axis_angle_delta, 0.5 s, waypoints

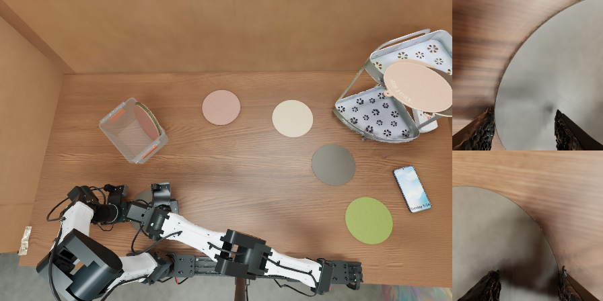R 196 277 21, 28 25 -93, 16 -96 -21, 41. L 168 399 21, 4 -23 -97, 18 -96 23, 43. Camera 152 -10 945, 27 7 -96, 3 -100 -6

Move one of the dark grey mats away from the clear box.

right position: -0.2 0.2 5.8; rotation: 0.86 0.24 0.45 7.9; gripper: 4.0
left position: 2.8 -4.9 3.5; rotation: -0.86 -0.45 0.25 8.3; gripper: 4.2
